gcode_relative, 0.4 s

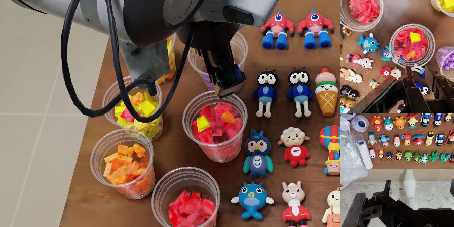R 346 -365 401, 48 -2 -88, 0 100 -2, 88. L 415 103 165, 1 0 -100, 88 47 1, 25. Camera 9 -16 754, 50 25 -83, 14 -97 -21

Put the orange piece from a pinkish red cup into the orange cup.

T2 G91 G1 X-3.1 Y7.7 Z-38.7 A0.0 B-0.1 C-15.9 S25.1
